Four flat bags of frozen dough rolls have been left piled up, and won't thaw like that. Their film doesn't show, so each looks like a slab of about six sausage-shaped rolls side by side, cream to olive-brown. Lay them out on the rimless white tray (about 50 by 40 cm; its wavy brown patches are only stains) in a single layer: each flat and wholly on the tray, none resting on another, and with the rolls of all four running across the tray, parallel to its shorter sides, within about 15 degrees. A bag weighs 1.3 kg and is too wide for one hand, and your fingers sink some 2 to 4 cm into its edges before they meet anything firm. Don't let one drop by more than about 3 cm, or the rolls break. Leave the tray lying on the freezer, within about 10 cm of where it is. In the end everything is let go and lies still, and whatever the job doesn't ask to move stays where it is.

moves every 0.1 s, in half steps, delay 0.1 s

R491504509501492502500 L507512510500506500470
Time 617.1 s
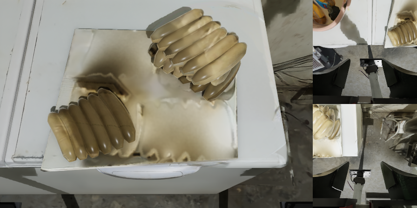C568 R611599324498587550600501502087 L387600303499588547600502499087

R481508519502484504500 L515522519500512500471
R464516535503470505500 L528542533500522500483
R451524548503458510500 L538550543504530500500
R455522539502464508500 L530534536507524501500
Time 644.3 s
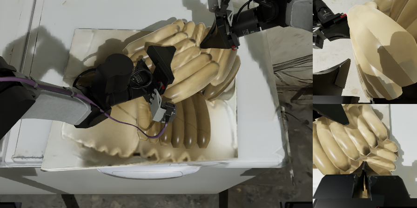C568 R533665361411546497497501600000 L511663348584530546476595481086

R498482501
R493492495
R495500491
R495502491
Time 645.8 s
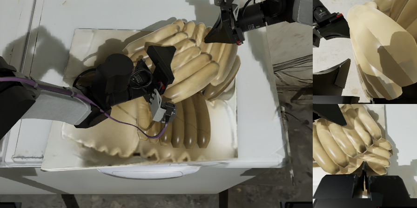C568 R534662363411546499499500600000 L511663348584530546476595481086

R530440514 L475492486
R538430512 L473488483
R543430491496504502500 L484468486503502496460
R537426472495506503500 L489452492503502494460
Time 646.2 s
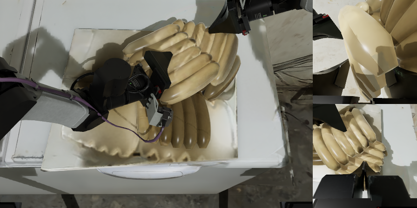C568 R537653365411546499498498600000 L509666346583533546474594480078

R530422457495506503540 L491448491503502496460
R526428446493504504540 L488456490497500499460
R527442443490506503540 L487444489497500499460
R529452444488508504540 L489434488499502498460
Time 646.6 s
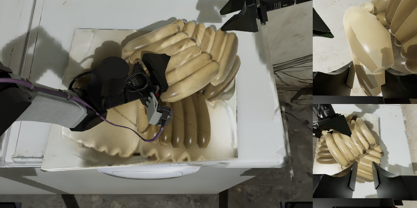C568 R540638360410543502499494600042 L509663346583531546475595482051

R530454446486508503540 L489434488499502498460
R528448449486508503524 L489440488499502498460
R528446449487508505506 L490426489499496498460
R528450445484510504500 L491406491499490498460
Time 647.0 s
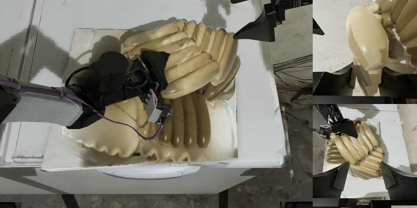C568 R544627353409541504501493600086 L509659345583532545474595480043

R524464451484508504500 L486380490499480498460
R519476463483508502500 L484360490498470496460
R515490472483506502500 L484352495502468495460
R513506482482506500500 L468354487505460493461
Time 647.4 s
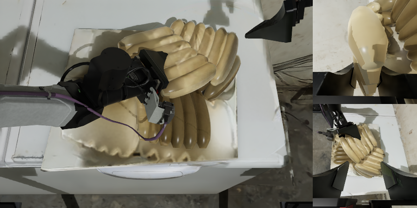C568 R546617347408539505503493600087 L507654342578541548470591472039

R511512487484506499500 L473360496511466487461
R511514492486506498500 L458356488515458485461
R511514494488506499500 L467360501520468483490
R509514495488506499500 L451358492520460483490
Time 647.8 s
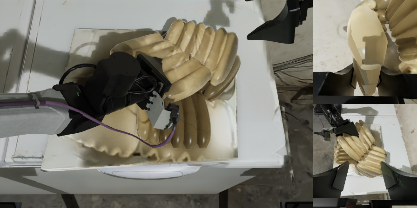C568 R546617346408539505503496600087 L503652337568550554467586461038

R509514495488506499500 L458360502525468478490
R508510498493504499500 L446358492525458478490
R504506500 L460358505527466474490
L470356516528470472490
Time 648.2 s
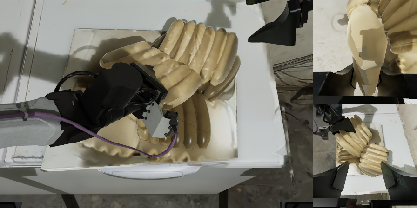C568 R547618345408539505505500600087 L497654331558558557464581454038

L495330534536478461490
L511306544546482454490
L514306544547482455490
L514306544547482455490
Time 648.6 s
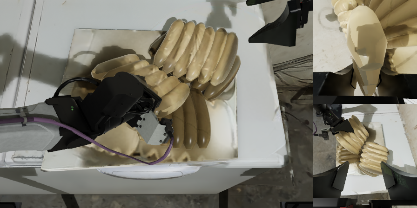C568 R547618345408539505506501600087 L493658329552564557461577449038

L516308544546484454490
L520314543543486453490
L527328538541490454490
L529352534537492458490
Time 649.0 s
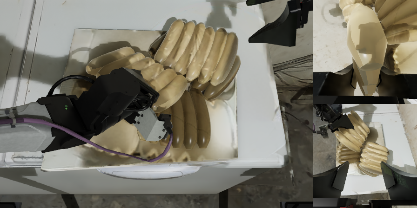C568 R547618345408539505506501600087 L491651330550560562464580452038

L526378525530492462490
L514400506522486468490
L503418489515482472490
L495432482509478475490
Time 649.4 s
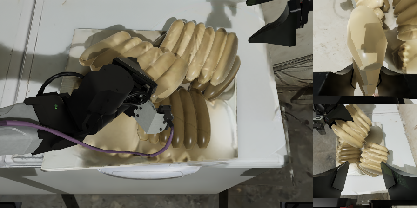C568 R547618345408539505506501600087 L490641331549551571471586458038

L488446481504478478490
L488462490501480481490
L487474496501480484490
L488480499502482486490
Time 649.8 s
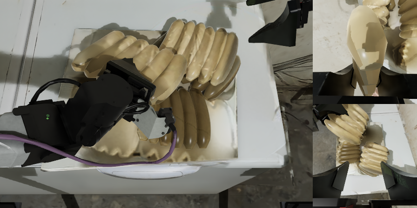C568 R547618345408539505506501600087 L488635327546548575477588458038

L492480497502484486490
L493476495502484486490
L493474495503484485490
L491474496502484486490
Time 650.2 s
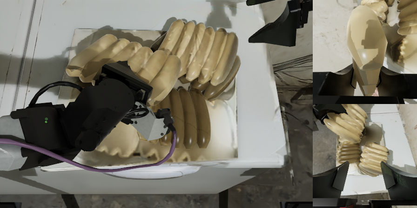C568 R547618345408539505506501600087 L486635325541549577478587456038

L493476499502486486490
L496478505502488487490
L499480507504488487490
L504482507504490487490
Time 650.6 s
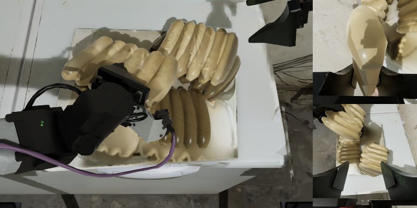C568 R547618345408539505506501600087 L484634324540549578480587455038

L505482509504492487490
L506482508504492487490
L506482508503494489490
L506482508504494491490
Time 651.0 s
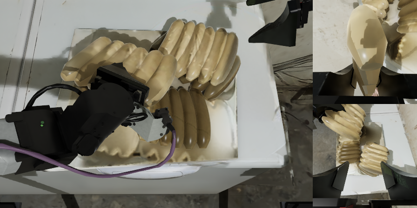C568 R547618345408539505506501600087 L484634324539549578482587455038

L508486507504496491490
L506494503503498494490
L505500502
L507500501
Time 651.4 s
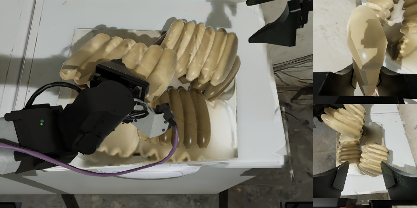C568 R547618345408539505506501600087 L484632325538546580486588456038

L507500501
L507500501
L506500503
L506500503
L506500503
L506500503
L506500503
L506500503
L494520492503494496490
L479540482504488498490
L464560469504480498490
L449578463503476501490
L449570470503474501490
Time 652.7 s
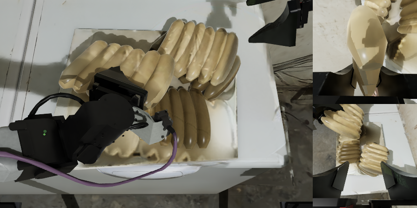C568 R547618345408539505506501600087 L482636321535545582487589456038

L443568473504470500490
L441566474507466501490
L442566476508468503490
L437576474506468508490
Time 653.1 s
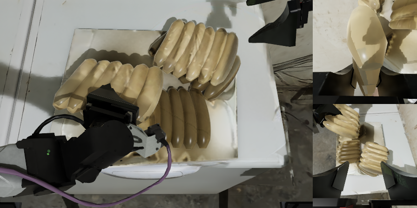C568 R547618345408539505506501600087 L477644316529544585494589456038

L432578477506470511490
L428572479506470515490
L429566481507472517490
L432552486506474520490
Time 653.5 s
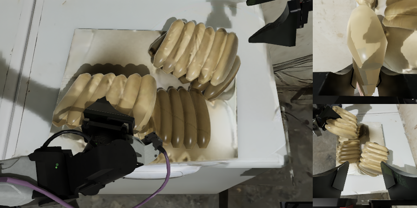C568 R547618345408539505506501600087 L474651312523543587501589455038

L433548488508476523490
L429548490507478526490
L426548489507480530490
L425550490508480532490
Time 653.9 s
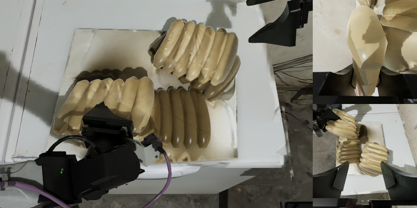C568 R547618345408539505506501600087 L474654311521542588508589455038

L422548489507482535490
L422550489507482535490
L420548490508482537490
L421542492508482537490
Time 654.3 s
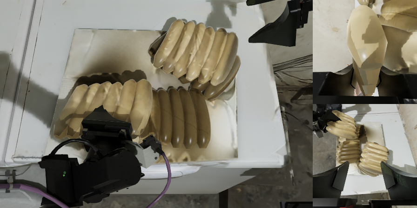C568 R547618345408539505506501600087 L473656309519542588511589455038

L422538493509484538490
L423532495509486538490
L423532495508486541490
L424532497508486541490
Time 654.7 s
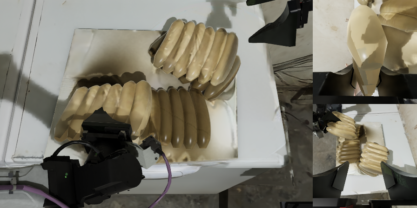C568 R547618345408539505506501600087 L473657309519542589513588455038

L424532497508486541490
L427528498507488539490
L438518498507490535490
L453504500506492529490
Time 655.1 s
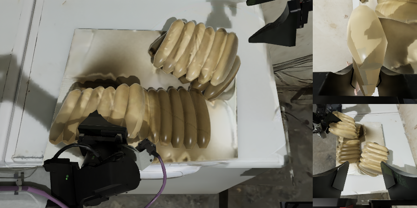C568 R547618345408539505506501600087 L468661308513543589507589456038

L467494501507492521490
L474492502507492517490
L477490503507492514490
L482488505508494511490
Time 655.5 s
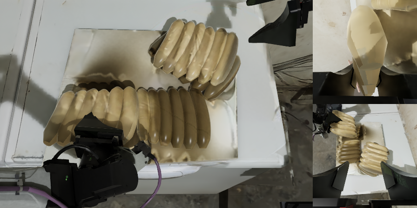C568 R547618345408539505506501600087 L465663308510545589502589455038

L487484505510494506490
L492482506511494503490
L492482506511494503490
L492482506510494502490
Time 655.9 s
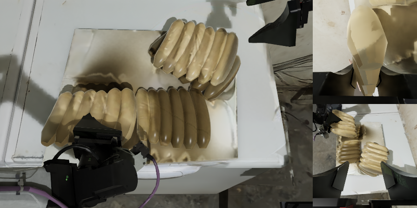C568 R547618345408539505506501600087 L464663308509546589499589454038

L492480506510494502490
L494480505512494501490
L495480507512494501490
L495480507512494501490
L495480507512494501490
L492482506512494501490
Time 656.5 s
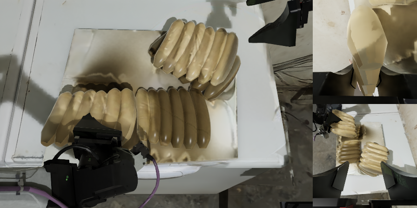C568 R547618345408539505506501600087 L464663308508546589499589454038

L492482506510494502490
L490484507510494502490
L490484507510494502490
L477508508514492509490
L464534510516492514490
L461554516514494513490
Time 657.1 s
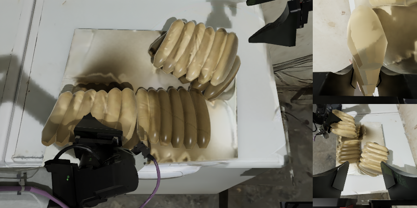C568 R547618345408539505506501600087 L465664308508545589498589455038

L457566518509496509490
L462556518504496507490
L473548517499498503490
L475546513491500505505
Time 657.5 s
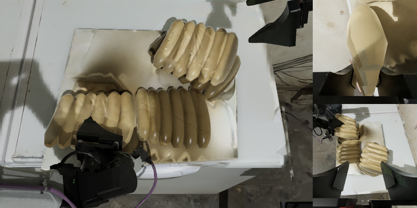C568 R547618345408539505506501600087 L463672309507542590495591458038

L473550505486504507500
L474544498478506509517
L477542494472506512516
L482534496472506508525
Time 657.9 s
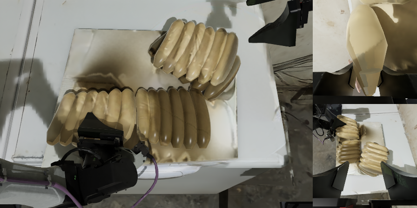C568 R547618345408539505506501600087 L463673311506541591497591459049

L490524498472504503515
L496514505474504498526
L503508510477504494517
L503516505477504494509
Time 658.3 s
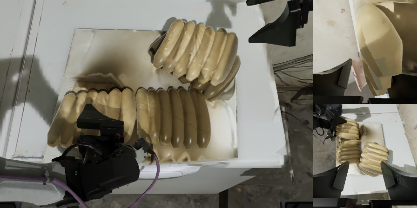C568 R547618345408539505506501600087 L463670313504541591497591459082

L499526498477506494500
L497530495478508496500
L496532493478508496500
L496532493478508496500
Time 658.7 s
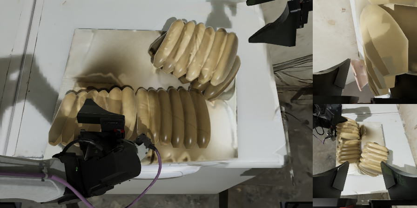C568 R547618345408539505506501600087 L464669314504541591498591459087

L496532493478508496500
L496532493478508496500
L497532490480506497500
L497532490483506498500
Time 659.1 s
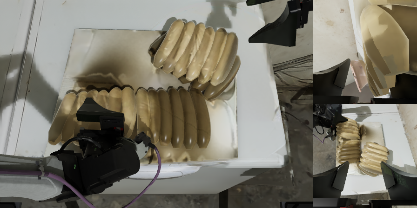C568 R547618345408539505506501600087 L464668315505544590499590456087

L496532488486506498500
L498530488487506500500
L499524489490506503500
L498516492493504504500
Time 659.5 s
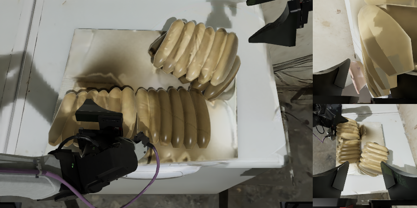C568 R547618345408539505506501600087 L464671314507548588500588452087

L499512494496504505500
L500508496
L498506496
L498504496
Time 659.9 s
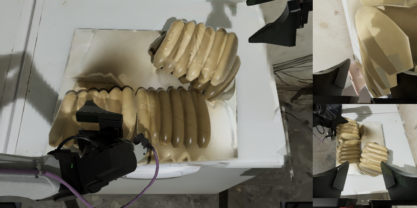C568 R547618345408539505506501600087 L464672314508550586500587450087

L498504496
L499504498
L499504498
L497504499
L497504499
L497504499
L497504499
L497504499
L496502500
L497522490490500503500
L497540481479500504500
L497544454475500504500
L500538435475498500500
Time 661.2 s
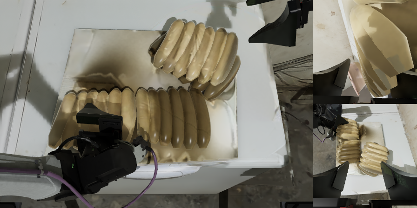C568 R548618345408539505506501600087 L462675312507554584497584446087

L507518418484498495500
L510508407488496490500
L505508401490496489500
L499484408492492489500
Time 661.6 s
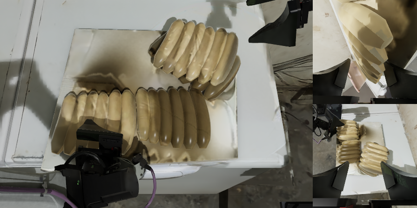C568 R548618345408539505506501600087 L462678301506558581491581442086

L496462419494490488500
L493440427497488486500
L492442450499486485500
L489432461500486487500
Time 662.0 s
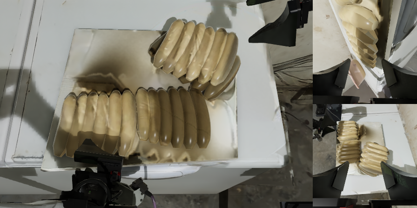C568 R548618345408539505506501600087 L464673289509559580491580441086

L486424469499486489500
L492410468497488490500
L494430476497490490500
L496456502488484481500
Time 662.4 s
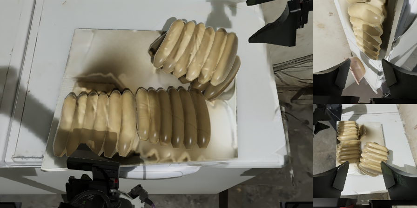C568 R548618345408539505506501600087 L464662284508559580495581441086

L498480526477480474500
L511488542467476463500
L525496548459478456500
L540506542456482451500
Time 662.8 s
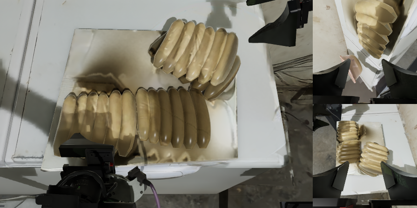C568 R548618345408539505506501600087 L462657290506563577507577436086

L553510540455486449500
L561506538455486444500
L569500541454486443500
L576492542456486437500
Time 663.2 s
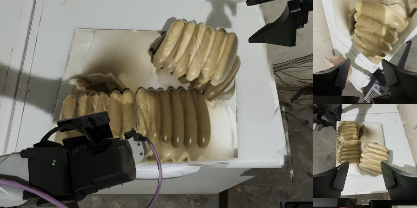C568 R548618345408539505506501600087 L462660299507575565526562426086

L580488542458488436500
L579490542458488436500
L581488543458488436500
L582492545457488439500
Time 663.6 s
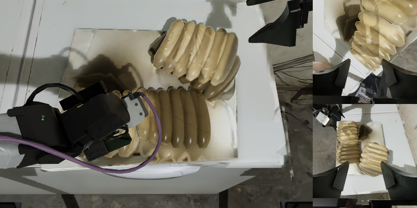C568 R548618345408539505506501600087 L466660309517583553546541421086

L584496544457488439500
L583496542456486437500
L581490543456484437500
L583486547457482435500
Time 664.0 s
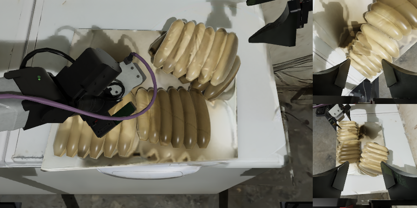C568 R548618345408539505506501600087 L470661318529587541559517421086

L586482548457482435500
L584480549457484435500
L584478549457484435500
L583474551457484435500
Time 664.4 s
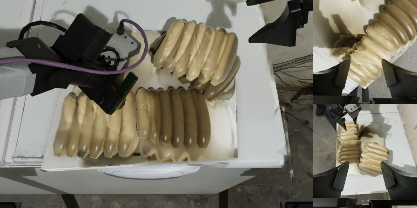C568 R548618345408539505506501600087 L475663327542586530569491428086

L580472551458482436500
R505516504499504498500 L580470553458482436500
R509534509499506498500 L577468552458482436500
R517560516499512494500 L575466553458484436500
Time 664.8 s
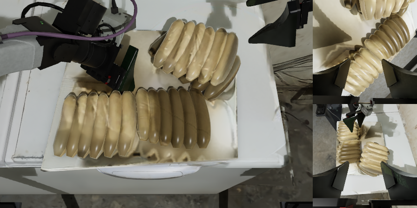C568 R548620345408539505506502600087 L481664337556580521572465440086

R524570528503518494500 L571464553460484435500
R521548532506516495500 L562462537468490447500
R522546538509518495500 L560460537468490447500
R522548543511520494500 L562456540467490445500
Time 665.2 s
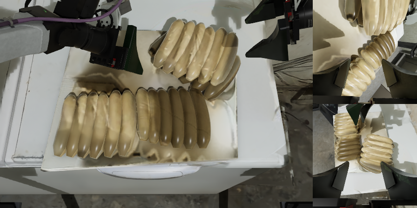C568 R550632345410543508511506599087 L485665345568571516570444455086

R520546535509518495500 L555460537472492451500
R522550538509518495500 L549462542470492450500
R522548543511518494500 L549460542469492449500
R520546539509518495500 L548460540472494451500
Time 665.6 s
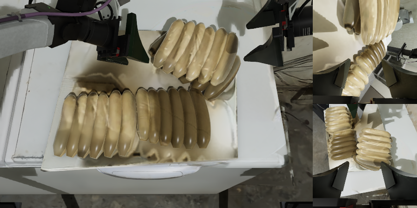C568 R553641347412545514518504598087 L490665351577563514564430468086

R519548537506516495500 L543460534474494455500
R518546538504516495500 L540458529476496458500
R516548535504514495500 L538456530479498459500
R516550530501514497500 L533458528480500461500
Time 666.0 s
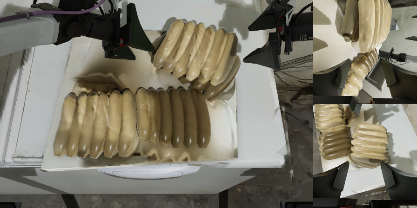C568 R556646350414547521524500597087 L493665356583554514556420480086

R514550527498512496500 L527462522483500464500
R511542526499510498500 L523464513486502469500
R510538524499510498500 L523464510488504472500
R510538520499510498500 L522466511488506472500
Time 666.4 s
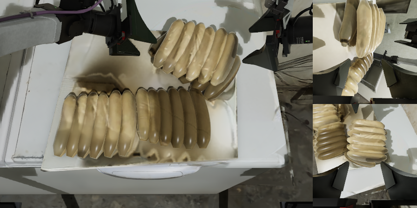C568 R557650352415548524527499596087 L495664360586549515551415487086

R510540520496510497500 L523470513488504472500
R510540520496510497500 L520472512487504471500
R510540520496510497500 L518472513488504472500
R511536517497508499500 L516470510491506473500
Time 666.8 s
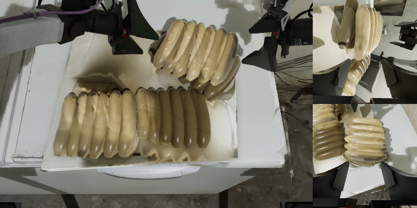C568 R557652353416548526529498596087 L497664361588545516547412492086

R510530515497506499500 L514468506492508477500
R507526514497506499500 L512466501495508478500
R506524512497506499500 L512468501496510479500
R504524512 L511470499497510481500
